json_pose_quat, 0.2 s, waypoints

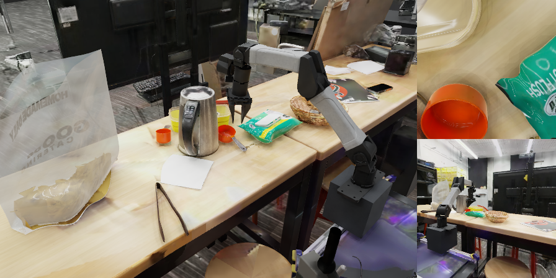R 444 114 93, 11 2 -99, -63 -78 -8, 30. Camera -287 938 679, 63 -58 -52, -68 -73 0
{"arm": {"position": [0.444, 0.114, 0.093], "rotation": [0.026, -0.941, 0.334, -0.047], "gripper": 0.030}}

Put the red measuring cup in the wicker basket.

{"arm": {"position": [0.460, 0.115, 0.051], "rotation": [0.020, -0.943, 0.330, -0.040], "gripper": 0.029}}
